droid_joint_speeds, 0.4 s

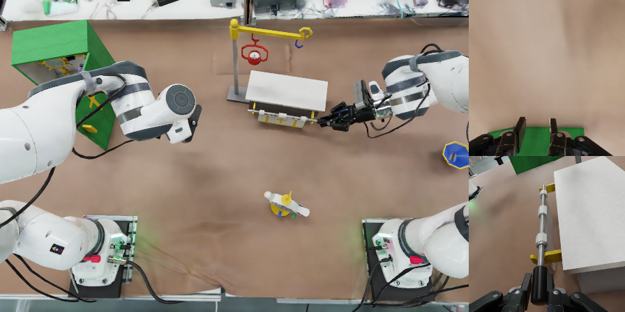R joints 35 15 -27 -142 85 118 -132, 418 -286 89, -2 83 -56, 94 -18 -30, 19. L joints -21 -9 -23 -143 31 126 40, 375 303 197, 27 40 -88, -94 29 -15, 30. Camera -38 26 1051, 32 2 -95, 0 -100 -2

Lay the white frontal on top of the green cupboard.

[0.00, 0.00, 0.00, 0.00, 0.00, 0.00, 0.00, 1.00, -0.06, 0.19, -0.08, 0.15, 0.16, 0.06, -0.30, 0.65]
